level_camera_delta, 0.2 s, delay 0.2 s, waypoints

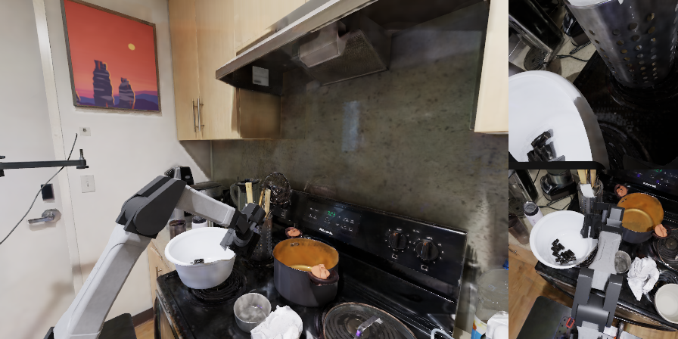R -81 422 719, -15 62 77, 88 44 -19, 66. Camera 530, 0 14 99, 100 1 0

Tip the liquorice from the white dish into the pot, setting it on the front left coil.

R500500500500501499500
